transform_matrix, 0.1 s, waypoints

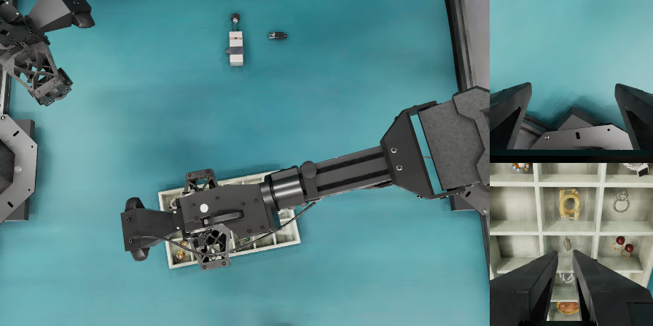R -103 45 42, 0 -3 -100, 99 16 0, 10. L 139 314 109, -1 1 -100, -81 -59 0, 63. Camera -152 -8 794, 20 0 -98, -2 -100 0
right matrix: -0.161 0.987 0.004 -0.103 0.987 0.161 -0.029 0.045 -0.029 0.000 -1.000 0.042; gripper: 0.010
left matrix: 0.586 -0.810 -0.009 0.139 -0.810 -0.586 0.008 0.314 -0.012 0.003 -1.000 0.109; gripper: 0.063

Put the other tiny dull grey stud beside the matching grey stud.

right matrix: -0.164 0.986 0.004 -0.101 0.986 0.164 -0.026 0.042 -0.026 -0.001 -1.000 0.056; gripper: 0.009
left matrix: 0.586 -0.810 -0.013 0.139 -0.810 -0.586 0.011 0.314 -0.016 0.004 -1.000 0.109
